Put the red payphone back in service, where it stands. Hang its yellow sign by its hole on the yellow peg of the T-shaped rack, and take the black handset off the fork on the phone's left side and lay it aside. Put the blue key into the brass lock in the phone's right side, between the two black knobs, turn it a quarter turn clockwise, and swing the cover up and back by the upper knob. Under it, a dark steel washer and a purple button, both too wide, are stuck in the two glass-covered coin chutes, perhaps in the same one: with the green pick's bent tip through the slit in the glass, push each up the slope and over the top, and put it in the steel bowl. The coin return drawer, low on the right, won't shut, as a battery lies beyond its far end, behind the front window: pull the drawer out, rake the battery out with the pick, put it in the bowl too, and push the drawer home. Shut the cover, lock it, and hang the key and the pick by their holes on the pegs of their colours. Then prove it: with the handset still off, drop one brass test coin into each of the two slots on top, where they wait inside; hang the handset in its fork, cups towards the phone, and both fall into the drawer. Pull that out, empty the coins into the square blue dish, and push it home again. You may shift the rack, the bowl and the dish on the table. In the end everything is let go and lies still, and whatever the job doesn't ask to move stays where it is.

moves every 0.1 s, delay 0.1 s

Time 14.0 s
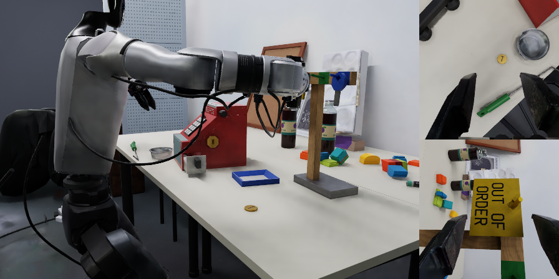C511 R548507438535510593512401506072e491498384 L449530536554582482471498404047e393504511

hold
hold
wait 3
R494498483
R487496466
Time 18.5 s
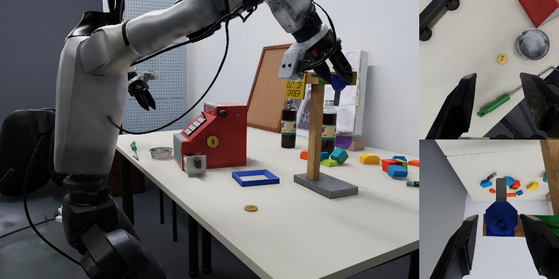C511 R561505411563574522465502594047e492475390 L449530536554582482471498404047e393504511

hold
hold
hold
hold
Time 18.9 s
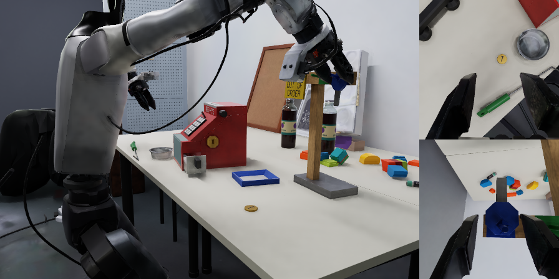C511 R562505411563574522465502594047e492475391 L449530536554582482471498404047e393504511

hold
R500499501500501500460
R500499501500501500460
R500499501500500500467
R499499501500500500467
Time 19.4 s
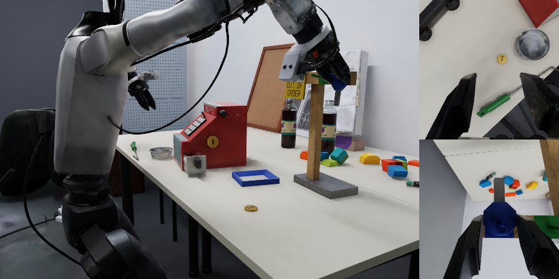C511 R562506411563574522466501594034e492475391 L449530536554582482471498404047e393504511

R500499500500500500467
hold
hold
R492497497
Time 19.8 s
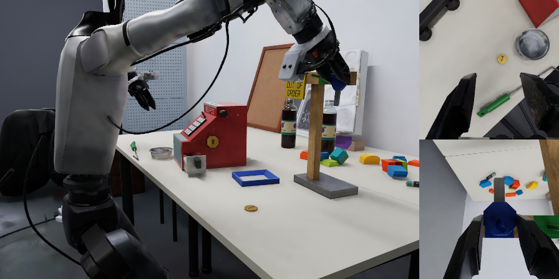C511 R562505411563574522466501594034e492475390 L449530536554582482471498404047e393504511

R485494494
R478495495
R477496496501498500490
R471512516506487504490
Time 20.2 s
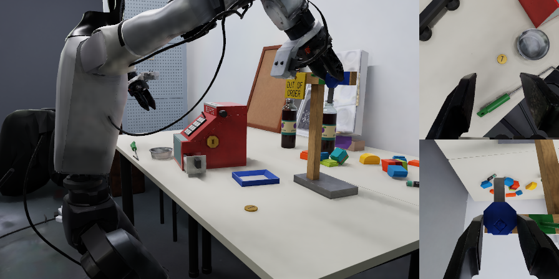C511 R556504409563574522466501594034e489476385 L449530536554582482471498404047e393504511

R465527537512475509490
R463534551521470513490
R465531551527473514490
R468530547531481517490
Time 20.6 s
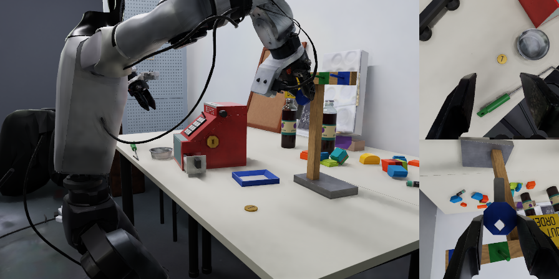C511 R544515420544576548444481581034e486480380 L449530536554582482471498404047e393504511

R470527544534486519490
R471523543536493520490
R472521540537499520490
R473518537537506520490
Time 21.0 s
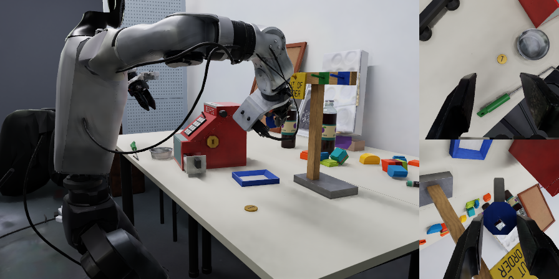C511 R533527433518562576442444559034e487486379 L449530536554582482471498404047e393504511

R473516536537511520490
R473514533534517519490
R474514531532521518490
R472514527529526517490
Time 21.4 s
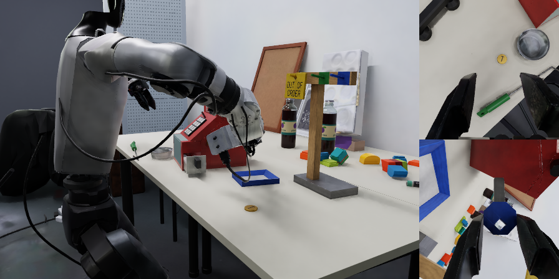C511 R520539447517526595472409530034e484500376 L449530536554582482471498404047e393504511

R470514523527529516490
R469512514521529514490
R467511508516527511490
R480505501508517505490
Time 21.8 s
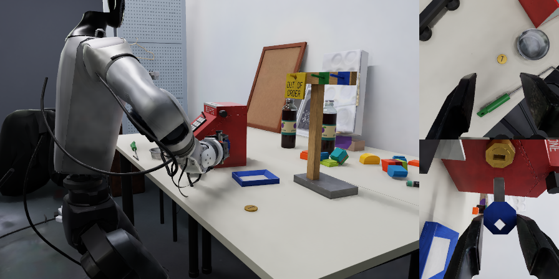C511 R507546456546504589499400505034e477516376 L449530536554582482471498404047e393504511

R491500499503507501490
R498498498
R495499500
R495499500
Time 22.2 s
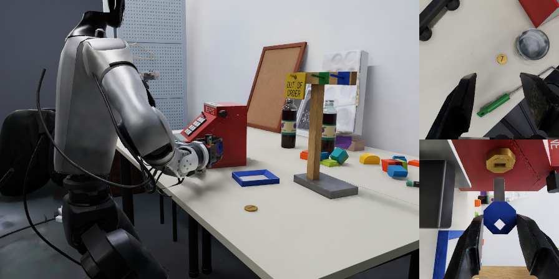C511 R505547456555501583502400500034e472522377 L449530536554582482471498404047e393504511

R495499500
R496500499
R497501499
R498501499
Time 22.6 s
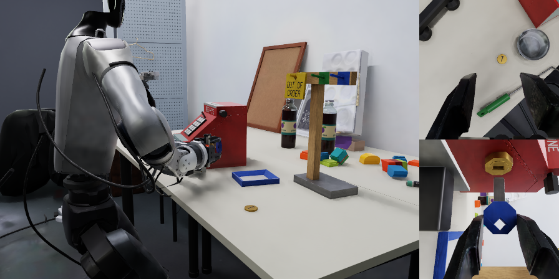C511 R504546456555501584502400500034e472522377 L449530536554582482471498404047e393504511

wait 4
R499500502
R499500504499501500490
R498500506
R498499507500502500490
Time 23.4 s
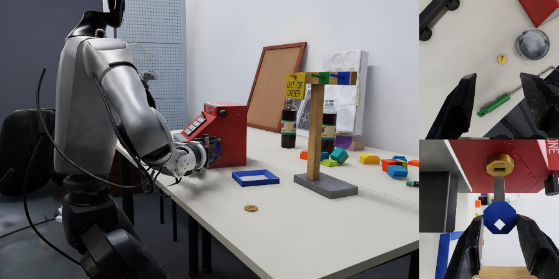C511 R503547456555502583502400501034e472522377 L449530536554582482471498404047e393504511

R499499505
R500499503
R499499504
R498499507
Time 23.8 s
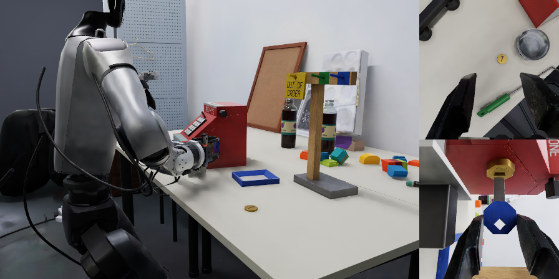C511 R503547458557502582502400501034e471524379 L449530536554582482471498404047e393504511

R498499508
R499499508
R500500509
R500500510
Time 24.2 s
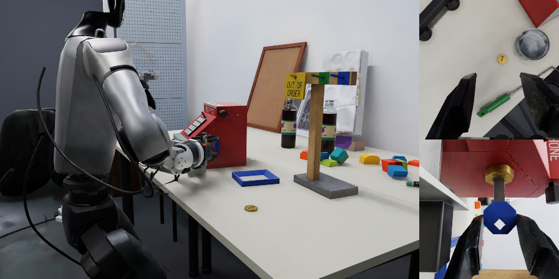C511 R503546460557502582502400501034e471525380 L449530536554582482471498404047e393504511

R499500508
R499501507
R499501507
R499500507
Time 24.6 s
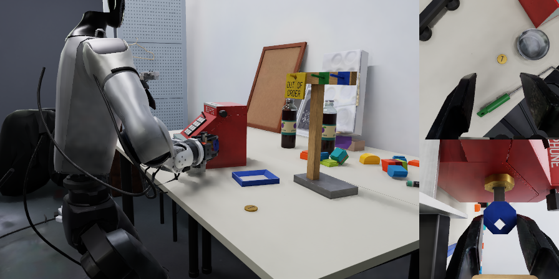C511 R502546462557502582502400501034e472526382 L449530536554582482471498404047e393504511

R499500507
R499500508
R499500507
R500500500
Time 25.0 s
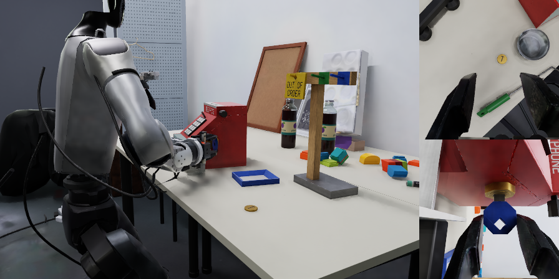C511 R502546464557502582502400501034e472528384 L449530536554582482471498404047e393504511

R500500500
hold
hold
hold
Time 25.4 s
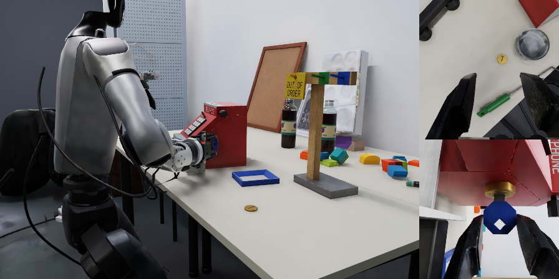C511 R502546464557502582502400501034e472527384 L449530536554582482471498404047e393504511

R499500502496500518490
R499501502491500536490
R498501502488500549490
R498501502487500552490
R497501501487500552490
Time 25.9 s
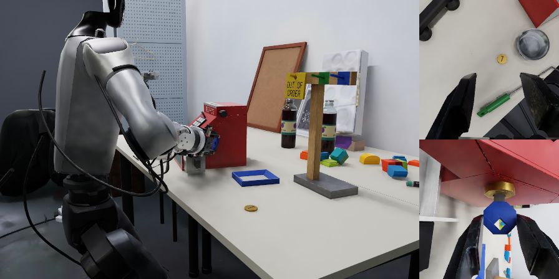C511 R502547464550533580541410512034e475524383 L449530536554582482471498404047e393504511

R497501501487500552490
R497501501487501552490
R497501499487502553490
R497500499487502553490
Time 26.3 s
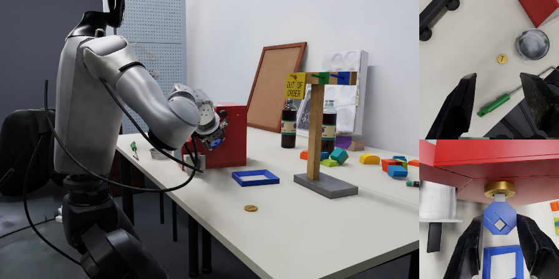C511 R501547464518569570585453524034e483520388 L449530536554582482471498404047e393504511

R497500499487502553490
R498500500492502535490
R499500500498502518490
R499499501501501506490
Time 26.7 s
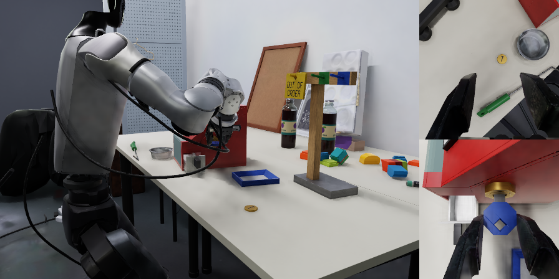C511 R501547464481577561597503526034e490516397 L449530536554582482471498404047e393504511

R499499501501501503490
hold
hold
R499499501500501502514
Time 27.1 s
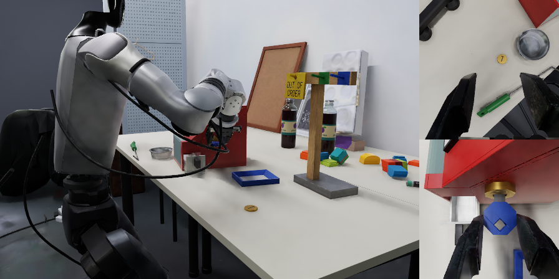C511 R501548464480576561597506525034e490517397 L449530536554582482471498404047e393504511

R500499501500500501513
R500499501500500500511
R502499500
R502498500
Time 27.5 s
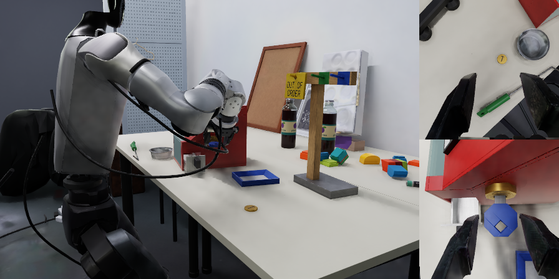C511 R500548465479576561597508524046e490517397 L449530536554582482471498404047e393504511

R502498500
R502499500
R506484487501500498500
R511469474502500496500
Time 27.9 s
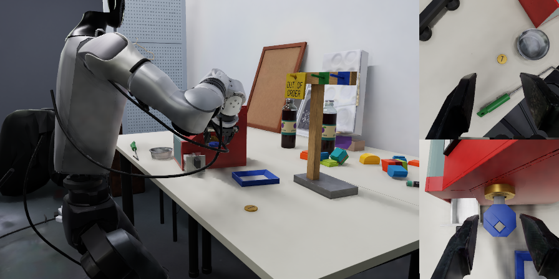C511 R501547464479576561597507524046e490516396 L449530536554582482471498404047e393504511

R513461471507498483500
R511464476512497472500
R507470488515495464500
R507473498517495460500
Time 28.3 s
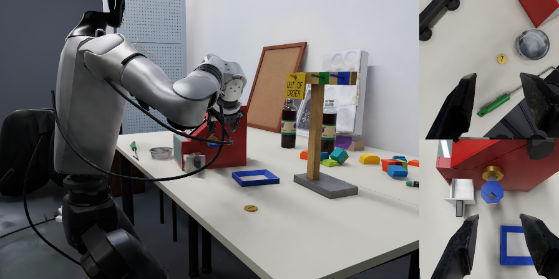C511 R504537453494575566595485526046e486512385 L449530536554582482471498404047e393504511

R505478506517496458500
R504480509516496457500
R502483512516496457500
R499487512515496458500
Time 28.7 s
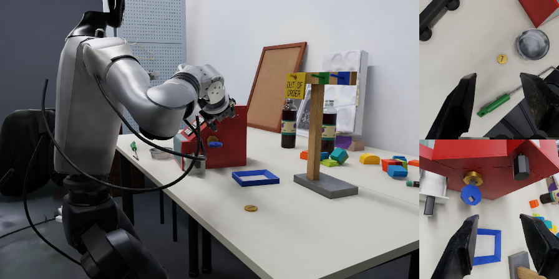C511 R506531455524556579575438522046e477515376 L449530536554582482471498404047e393504511

R495491513514496460500
R493492514514495461500
R493495513512496465500
R493500511510497469500
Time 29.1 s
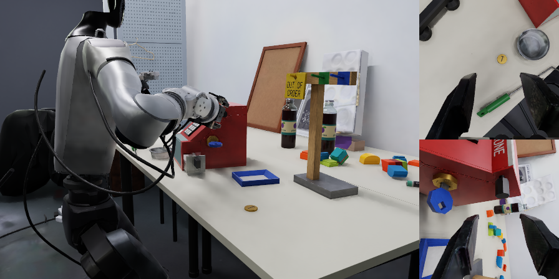C511 R506527459541525588536407509046e472517373 L449530536554582482471498404047e393504511

R492501509508497475500
R492503507506497479500
R494504504503498488500
R495504501500499495500
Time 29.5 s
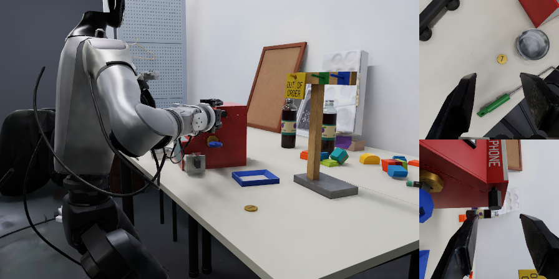C511 R505526462543503590506400500046e470521375 L449530536554582482471498404047e393504511

R496503500
R497502500
R497503500
R497503500
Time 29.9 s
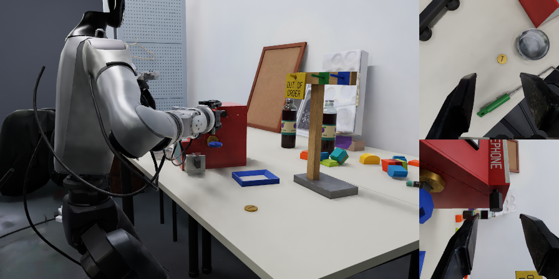C511 R505526463543501590503400500046e470522375 L449530536554582482471498404047e393504511

R497502500
R498501500
hold
hold
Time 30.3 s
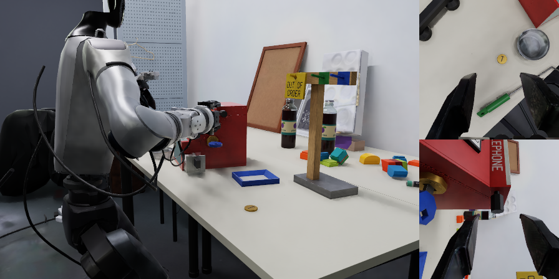C511 R504527463543502590503400500046e470522375 L449530536554582482471498404047e393504511

hold
R503501506
R505501511
R507502512
R507503510499501499500
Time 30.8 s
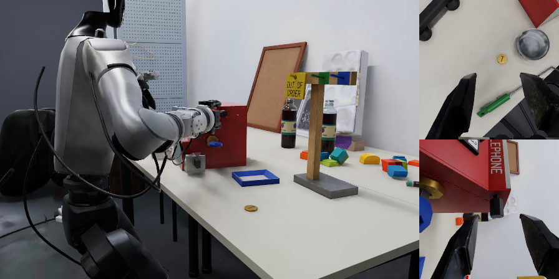C511 R505526465542501591503400500046e471523377 L449530536554582482471498404047e393504511

R506502507
R505501506
R505501506
R505500507
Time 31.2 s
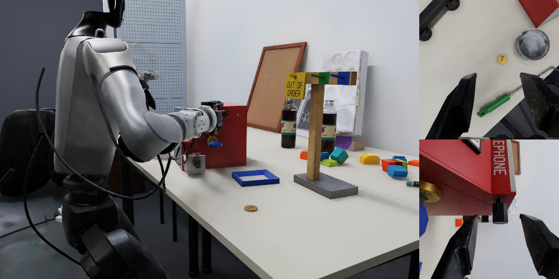C511 R506527468542501591503400500046e472525380 L449530536554582482471498404047e393504511

R505500507
R504500505
R503500503
R503500501
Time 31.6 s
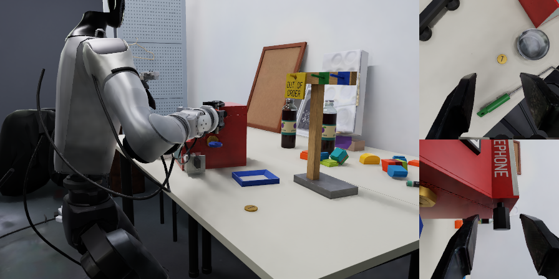C511 R507527470542502591503400500046e473526382 L449530536554582482471498404047e393504511

R502499500
R502498500
R502498500
R501498500
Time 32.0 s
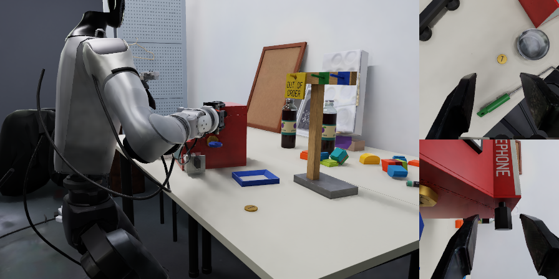C511 R507528470543502590503400501046e473526382 L449530536554582482471498404047e393504511

hold
hold
R501499500501500500467
R501500500501500500467
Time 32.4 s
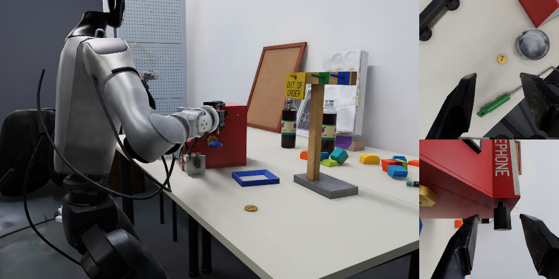C511 R507527470543502590503400501046e473526382 L449530536554582482471498404047e393504511

R501500500500500500481
hold
hold
hold
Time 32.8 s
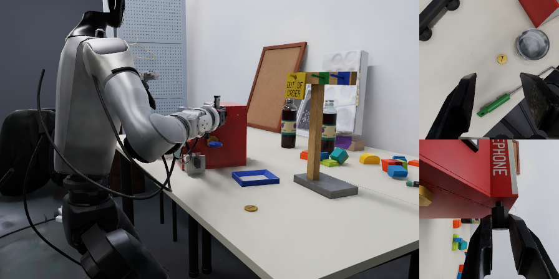C511 R508527470543500590502400500017e473526382 L449530536554582482471498404047e393504511

R500501500500500500507
hold
R501497500
R502494500
R504486501
R506479502
R510472503
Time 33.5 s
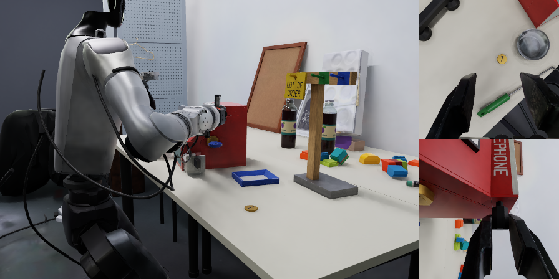C511 R508527470542503591503400502017e474525382 L449530536554582482471498404047e393504511

R513466504504501497500
R517464504505502497500
R519468503504502498500
R521474504503502499500
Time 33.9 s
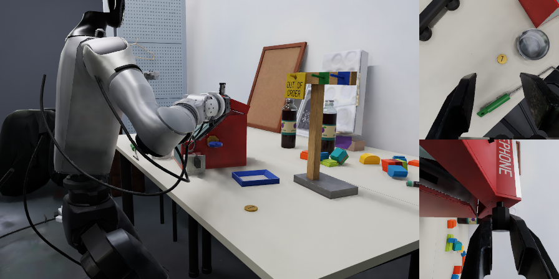C511 R510520472541504591503400503017e478523384 L449530536554582482471498404047e393504511

R522479504
R523483504
R524487504
R525490505
